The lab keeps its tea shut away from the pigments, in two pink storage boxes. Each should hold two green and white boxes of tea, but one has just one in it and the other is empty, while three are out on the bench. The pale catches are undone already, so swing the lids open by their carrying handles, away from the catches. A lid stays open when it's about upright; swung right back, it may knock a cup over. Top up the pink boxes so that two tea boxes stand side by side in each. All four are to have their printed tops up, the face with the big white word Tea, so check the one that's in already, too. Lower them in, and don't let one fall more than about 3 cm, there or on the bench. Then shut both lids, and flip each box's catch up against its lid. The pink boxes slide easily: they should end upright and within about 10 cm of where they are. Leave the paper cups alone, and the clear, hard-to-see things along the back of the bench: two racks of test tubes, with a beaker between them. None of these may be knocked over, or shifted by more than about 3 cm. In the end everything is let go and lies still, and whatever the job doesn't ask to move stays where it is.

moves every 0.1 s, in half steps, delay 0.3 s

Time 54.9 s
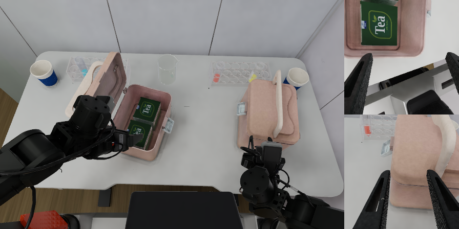C563 R560650310518522596598485485043 L470644308546572552589460478075

R454538558501518504506 L416512504504468442489
R477548558500522506500 L417518512500470447494
R487556559500522506500 L417520519498470448500
R505566562499524508500 L409522535493472449500
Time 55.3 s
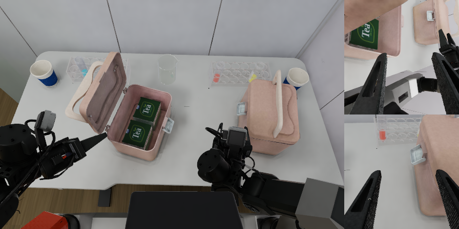C563 R545654321525522594597489477062 L456637304566537566559421486046

R517574566498528510500 L407526545489476449500
R526566558499526508500 L414526550483480458500
R526554552498520506500 L429524544484488467500
R522538538498514506500 L449514535489492477500
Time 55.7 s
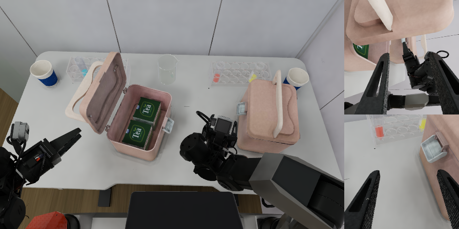C563 R543665332537524590593495463063 L441638308565513575527404494043

R519524530500512506500 L461514526491494484500
R509512516501506504500 L481508512496498492500
R504504508 L492504505
hold
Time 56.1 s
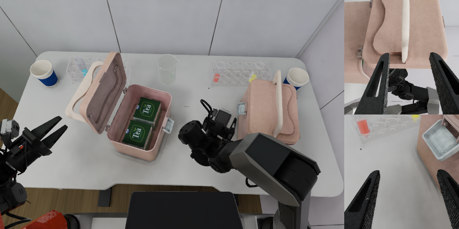C563 R547675341547527584587498451063 L428641316561507579505400504043

hold
hold
R502502511500504500500 L506502506499500497500
R502504518 L512504515499500496500
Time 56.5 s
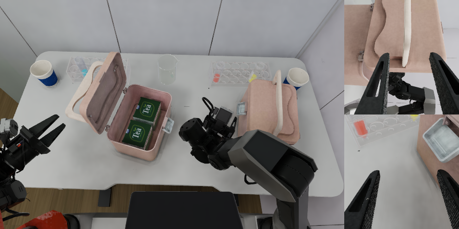C563 R548675341548528583587499450063 L428642317561506579504400505043

R506508525 L522506527
R511510527 L528508534
R515510524 L530506530
R515508518 L523504523
R510506508 L514502514498502499460
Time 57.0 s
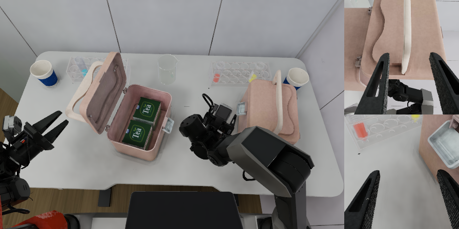C563 R548676345549528583586500449063 L430642321560505580502400505043

R504504501 L507500505498502499460
L502500501500500500471
L500500500500500500491
L500500500500500500492
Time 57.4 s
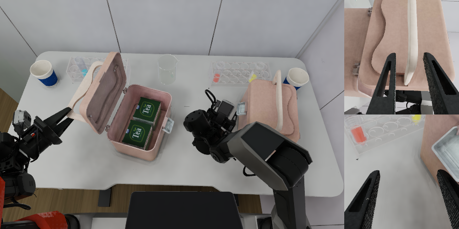C563 R550677348549528583586500449063 L433643325561506579502400506010

L499498502500500500492
hold
R502498501 L505494498504500508492
R503494499 L511490498507500517492
R503488499 L519482494510500531492
R504484499 L527476491512502538492
R504476499 L546468485518504551492
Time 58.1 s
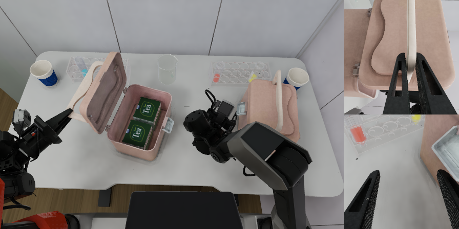C563 R550677348549528583586500449063 L434642325560507580506400504009

R506470500 L561466479525504560492
R495468502 L571472475526506563492
R488470504 L573480473524508562492
R486472503 L571490475519508558492
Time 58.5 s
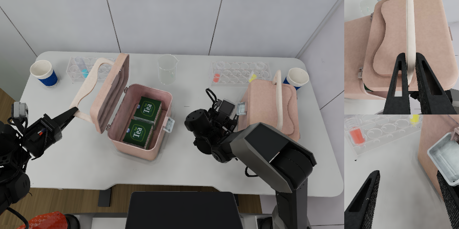C563 R551675348549528582586498449063 L441637323555518582542410491009

R489472502 L568496476514506554492
R493468502 L566504477513506552492
R497468501 L566512477513506552492
R503470499 L563522478514506554492
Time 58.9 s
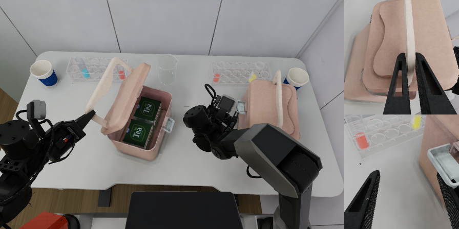C563 R549670348549529582586498449063 L453635319546527584575437479009

R509470499 L563530478514504556492
R513474498 L559536479512504555492
R518476498 L556540482512504555492
R520484497 L549542484509504550492
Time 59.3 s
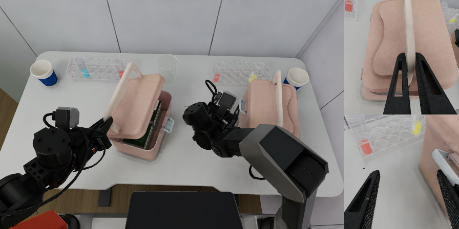C563 R549666348549528582586499449063 L462637316536532587591467475009

R525492496 L542542485509504546492
R520498497 L527534489507504534492
R518498496 L520524492504504523492
R510498497 L510514495500502511528
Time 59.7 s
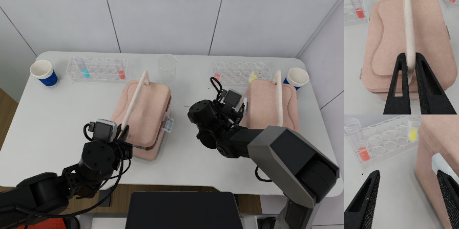C563 R552663348549528583586499449063 L471643314524535591596503473009

R509498499 L505508498499502504528
R507498498 L504506499499502502521
R507498498 L502502501500502500505
R507498498
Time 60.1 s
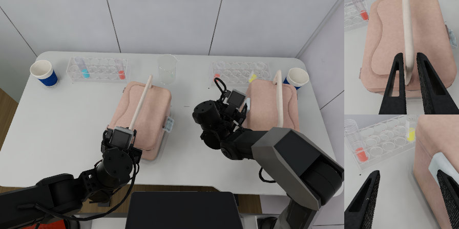C563 R553663348548528583587500450063 L474646313520535592595516473022

R507498498
R506498500
R493498502 L496494482
R477500504 L492486463
